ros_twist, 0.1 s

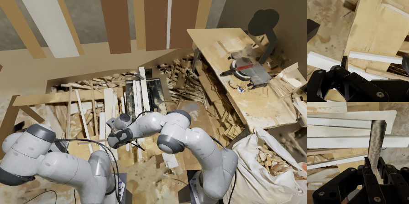R 323 328 236, -5 40 -91, -99 -10 0, 17. L 243 638 227, 9 -5 -100, 84 54 5, 88. Camera -144 38 1461, 54 -2 -84, -4 -100 0

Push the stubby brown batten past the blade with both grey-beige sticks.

right_twist: {linear: {x: 0.015, y: -0.091, z: 0.077}, angular: {x: 0.04, y: 0.02, z: -0.29}}
right_gripper: {position: 0.000}
left_twist: {linear: {x: -0.030, y: 0.094, z: -0.023}, angular: {x: -0.07, y: -0.11, z: 0.41}}
left_gripper: {position: 0.088}
